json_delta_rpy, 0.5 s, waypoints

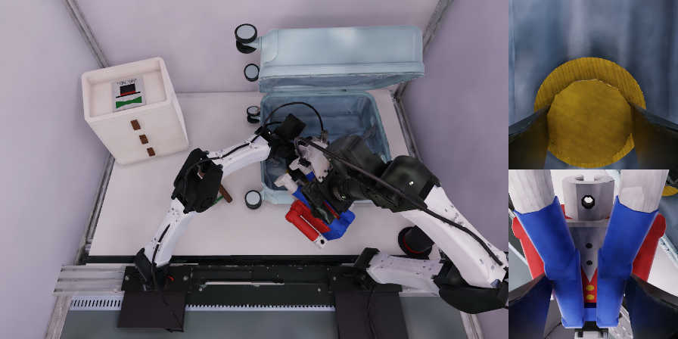R 120 -158 298, 36 45 -82, 78 -63 0, 67. L 351 -156 62, 4 -68 -73, -100 -6 0, 71. Camera -198 -24 971, 52 4 -85, 1 -100 -4

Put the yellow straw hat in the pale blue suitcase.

{"right": {"position": {"x": -0.5, "y": -0.4, "z": 0.6}, "rotation": {"roll": 0.2, "pitch": 0.0, "yaw": -0.2}, "grip": 0.31}, "left": {"position": {"x": 4.7, "y": -6.4, "z": -14.2}, "rotation": {"roll": -2.2, "pitch": -0.7, "yaw": 0.6}, "grip": 1.00}}
